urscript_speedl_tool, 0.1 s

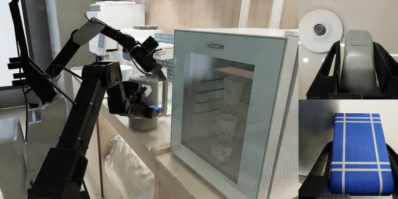R 13 384 925, 54 39 75, 81 0 -58, 52. L 62 270 1080, 60 71 36, 52 0 -86, 35. Camera 494, 0 33 94, 100 -1 0

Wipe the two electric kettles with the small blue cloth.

speedl(in_tool([-0.125, 0.003, 0.052, 0.00, 0.15, 0.00]), a=5) # right
rq_move(225) # right
speedl(in_tool([0.000, 0.000, 0.000, 0.00, 0.00, 0.00]), a=5) # left
rq_move(255) # left
